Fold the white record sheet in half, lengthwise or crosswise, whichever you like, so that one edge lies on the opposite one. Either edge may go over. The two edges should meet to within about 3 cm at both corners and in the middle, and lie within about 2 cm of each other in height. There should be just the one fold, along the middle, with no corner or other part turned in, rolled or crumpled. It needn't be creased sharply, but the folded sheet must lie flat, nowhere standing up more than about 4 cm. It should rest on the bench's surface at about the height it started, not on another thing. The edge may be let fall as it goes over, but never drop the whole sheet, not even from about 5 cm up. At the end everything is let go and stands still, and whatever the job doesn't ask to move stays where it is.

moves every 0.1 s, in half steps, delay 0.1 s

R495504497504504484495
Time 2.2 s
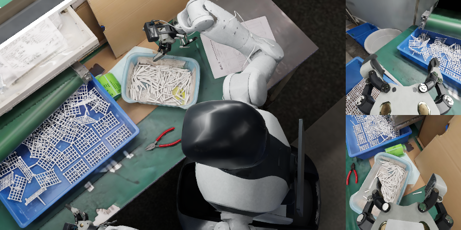C574 R475881422422557475471502596121e588882414 L403873259406524524524497597121e528902236

R490510495505506469495
R486508490508504466493e478410572
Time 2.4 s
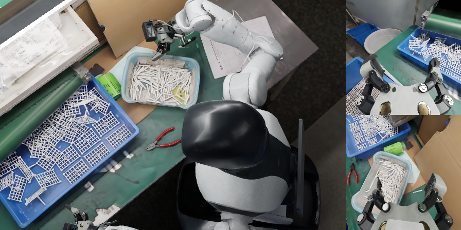C574 R474882422426564478474503596118e587879417 L403873259406524524524497597121e528902236

R485510492510506464495e474396571
R489514493509506462493
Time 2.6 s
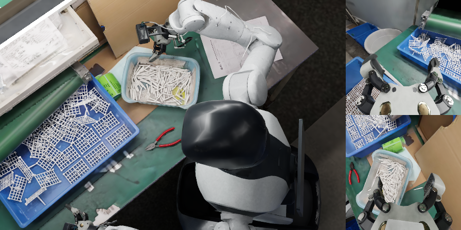C574 R472882421434573481477504597114e584870424 L403873259406524524524497597121e528902236

R489514493509504462495
R488514493509506462492
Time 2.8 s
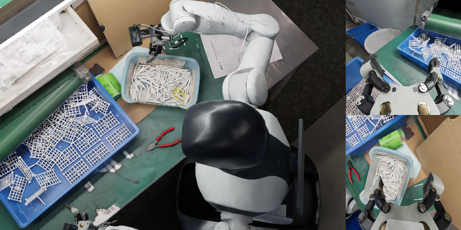C574 R471884421444582485480504598110e579861430 L403873259406524524524497597121e528902236

R489512493508506464494
R492512494508506464492
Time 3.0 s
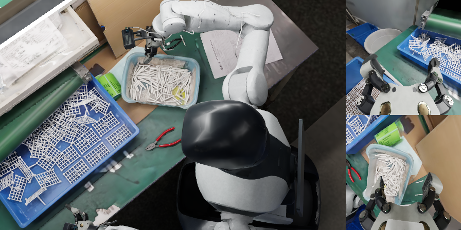C574 R470885420455589488483504598105e572851434 L403873259406524524524497597121e528902236

R493512498507508462495
R502512499507510462492
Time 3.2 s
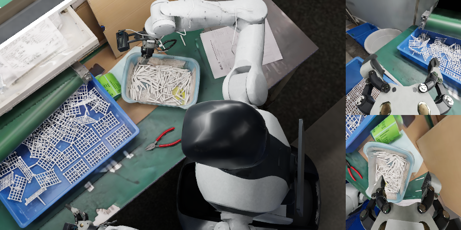C574 R469886419466594491486504599101e566842436 L403873259406524524524497597121e528902236

R509514503510512464494
R531514507507518467491
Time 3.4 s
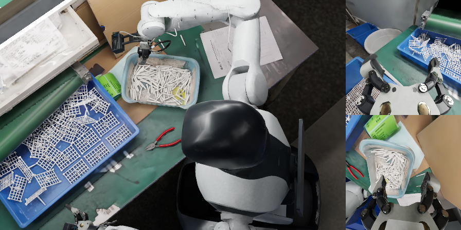C574 R470887419479598495491503600096e559834437 L403873259406524524524497597121e528902236

R552514513503522470493
R563506521503524482490
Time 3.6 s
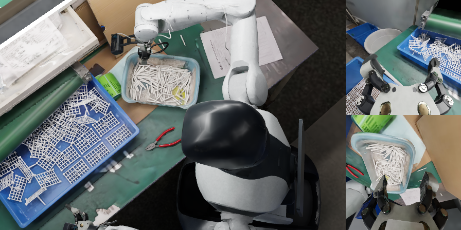C574 R474889419491600497499502600091e556828436 L403873259406524524524497597121e528902236

R564500524504524493493
R567498519501520496500
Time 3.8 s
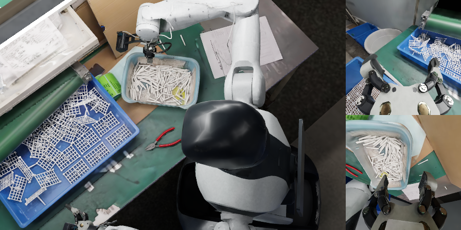C574 R481890422497600499508501600085e559824435 L403873259406524524524497597121e528902236

R539496511499512498500e533472492
R538496509500512500495e538464488
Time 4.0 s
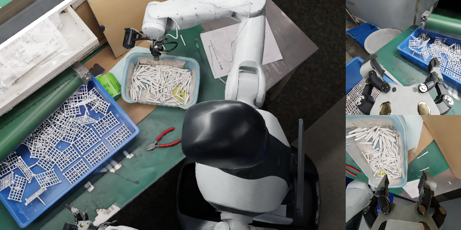C574 R487890423499600499514501599083e564823435 L403873259406524524524497597121e528902236

R558500520503518497495
R571502520501520498500
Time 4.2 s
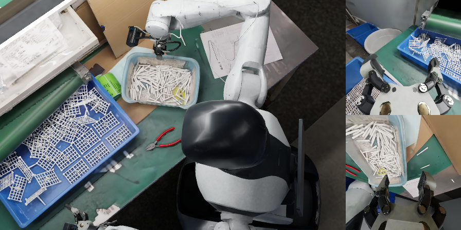C574 R491890424499600500519501598080e568819434 L403873259406524524524497597121e528902236

R545498516500514500500e539440471
R546500515500514500495e536436466
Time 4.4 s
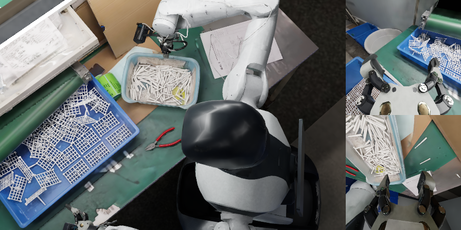C574 R497891426499600499525501597079e574814431 L403873259406524524524497597121e528902236

R565504520502518499495
R575504521501520498500
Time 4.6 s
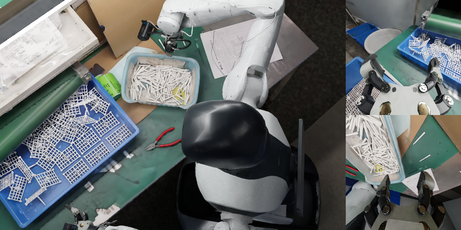C574 R502891427499600499530501595076e578808428 L403873259406524524524497597121e528902236

R546502515502512499500
R544502514500512500495e530468468
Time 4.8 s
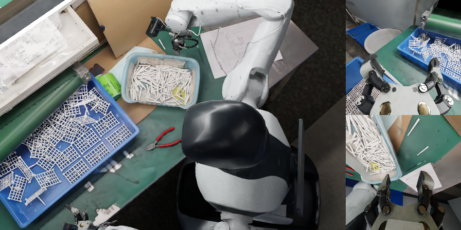C574 R509891429500600500536500593074e583804424 L403873259406524524524497597121e528902236

R559502515500518500495e537462457
R574502523501522498500
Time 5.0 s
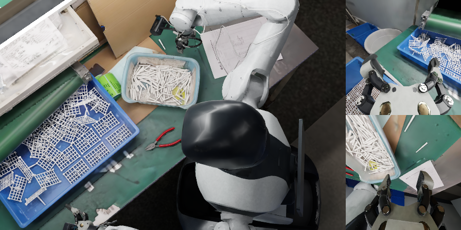C574 R513891431500600500541500591071e586801421 L403873259406524524524497597121e528902236

R548502513500514500500
R545502511500514500495
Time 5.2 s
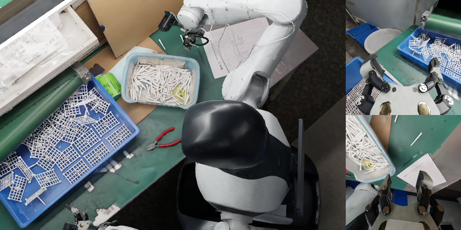C574 R520892433500600500547500588070e590798417 L403873259406524524524497597121e528902236

R561504515500516500500
R571504520500520500500
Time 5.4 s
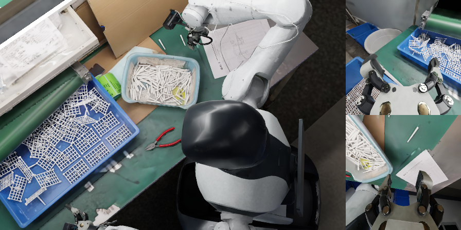C574 R525892434500600500551500586067e593797414 L403873259406524524524497597121e528902236

R545502511500514500500
R545502511500514500500
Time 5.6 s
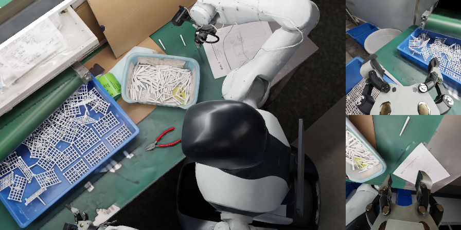C574 R531892436500600500556499583066e597796410 L403873259406524524524497597121e528902236

R559504515499518502500
R570504518501522502500
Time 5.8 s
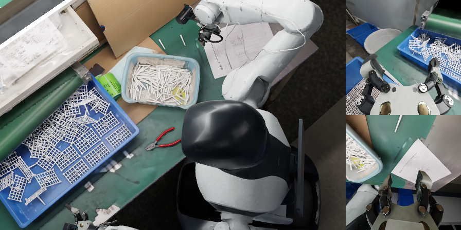C574 R536893437500600500560500580066e599795407 L403873259406524524524497597121e528902236

R545502511500514500500
R545502511500512500491
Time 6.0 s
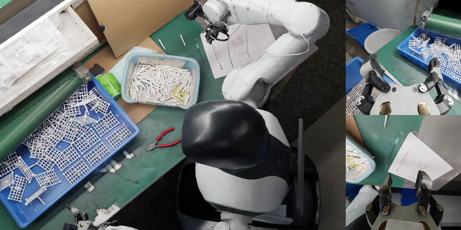C574 R542893439500600500565500576066e603794403 L403873259406524524524497597121e528902236

R562502517500518500491
R572502522500522500495
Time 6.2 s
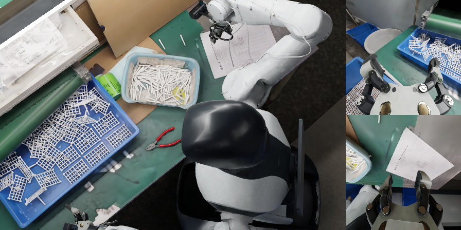C574 R547893440500600500569500573060e604794401 L403873259406524524524497597121e528902236

R546502513500514500500
R546502513500514500495
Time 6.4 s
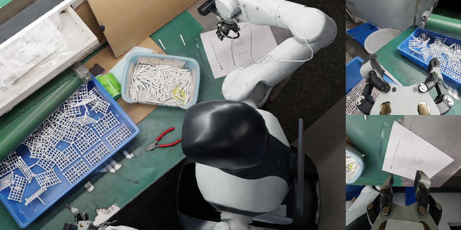C574 R554894442500600500573500568057e606794397 L403873259406524524524497597121e528902236

R560504517501518502495
R572504522502522499500
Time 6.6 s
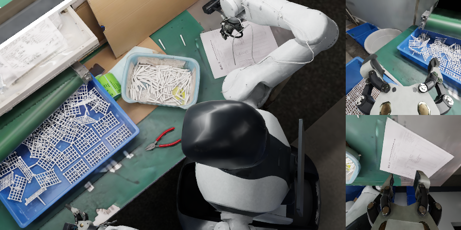C574 R559894443500600500577500564055e608794395 L403873259406524524524497597121e528902236

R546502513500514500500
R546502513500514500500
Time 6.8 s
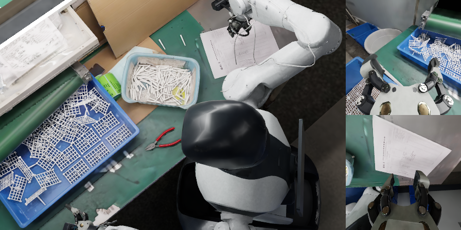C574 R565894445500600500581500559053e609794393 L403873259406524524524497597121e528902236

R560504517500518500500
R573504521500520500500
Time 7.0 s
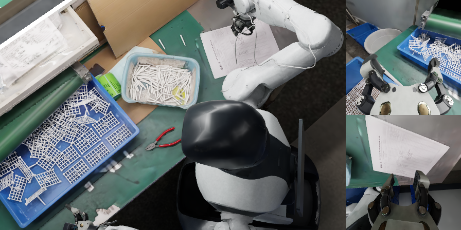C574 R570895446500600500584500555053e610794391 L403873259406524524524497597121e528902236

R548502513500514500500
R548502513500514500491
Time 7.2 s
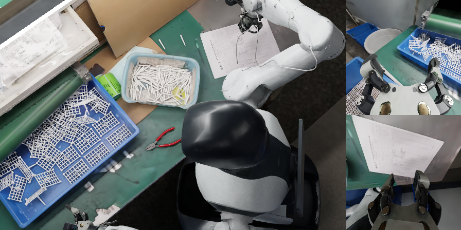C574 R576895448500600500587500550053e611794390 L403873259406524524524497597121e528902236

R559504515500518500491
R568504519500520500495
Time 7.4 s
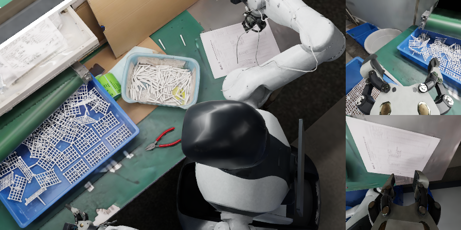C574 R581895449500600500589500545048e612795389 L403873259406524524524497597121e528902236

R547502511500514500500
R540502509500512500495
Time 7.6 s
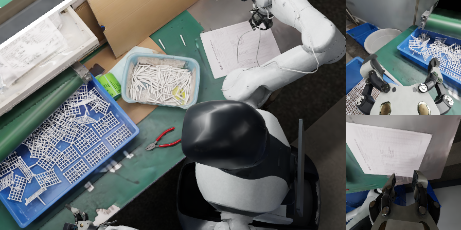C574 R587896451500600500592500540045e613795388 L403873259406524524524497597121e528902236

R538502507500510500495
R536502508500510500500e499498498
